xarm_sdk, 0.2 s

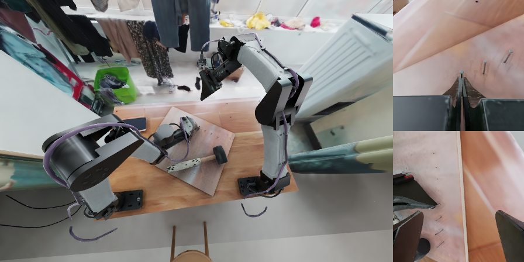R 429 -98 125, -7 71 -71, 68 -48 -55, 87. L 292 -51 38, 48 -87 -15, -88 -48 -3, 1. Camera 60 5 565, 38 -8 -92, -10 -99 5
right.set_servo_cartesian([429.1, -98.4, 124.8, -141.9, -26.4, 35.7])
right.set_gripper_position(850)
left.set_servo_cartesian([291.9, -51.0, 38.0, -166.9, -81.3, -74.3])
left.set_gripper_position(9)

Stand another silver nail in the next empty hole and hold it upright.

right.set_servo_cartesian([429.1, -98.4, 124.8, -142.0, -26.5, 35.7])
left.set_servo_cartesian([292.8, -54.1, 46.4, -156.5, -83.3, -85.6])
left.set_gripper_position(0)
